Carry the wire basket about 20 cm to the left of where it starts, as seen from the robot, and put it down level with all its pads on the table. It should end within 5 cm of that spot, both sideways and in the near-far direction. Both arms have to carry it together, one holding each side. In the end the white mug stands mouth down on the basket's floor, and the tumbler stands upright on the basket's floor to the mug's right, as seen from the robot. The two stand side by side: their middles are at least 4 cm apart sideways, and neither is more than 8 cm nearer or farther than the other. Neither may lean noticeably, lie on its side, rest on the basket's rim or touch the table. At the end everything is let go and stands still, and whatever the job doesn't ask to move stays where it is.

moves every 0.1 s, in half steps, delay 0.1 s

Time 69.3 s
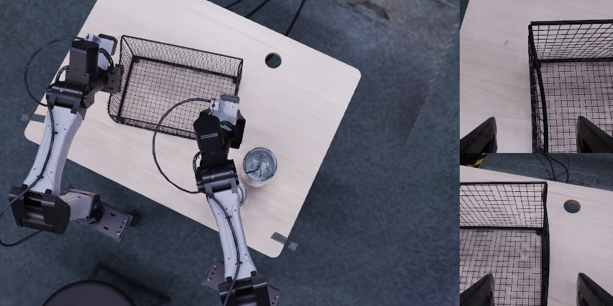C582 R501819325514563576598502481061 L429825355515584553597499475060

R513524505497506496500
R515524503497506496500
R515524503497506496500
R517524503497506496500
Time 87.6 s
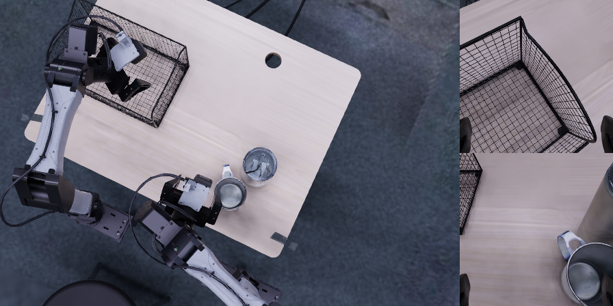C582 R485829279525565572593506463097 L450819349559577524549490413097

R545548442494498493500 L576532433496526491500
R542546448494498493500 L573534431494526491500
R543548450496496493500 L573536429492524489500
R540548457496498493500 L571540428492524489500
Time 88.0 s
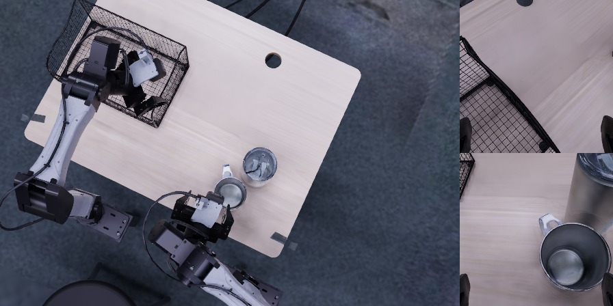C582 R491833270521565573593508465097 L462821340565574517535491407097

R539548461494498491500 L568540426492524489500
R538548466494498489500 L568542424490524492500
R529542473494500489500 L546534445491516494500
R525542484491502488500 L543536444491516494500
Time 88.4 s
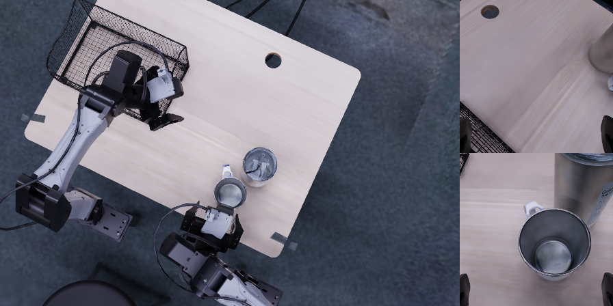C582 R495836264519564574594510467097 L472825330570571509522491403097

R525546495490504484500 L548538439492518493500
R528554496488504480500 L559544422492524491500
R524544497488502482500 L541538440489518496500
R518540498488500482500 L539538441489518496500
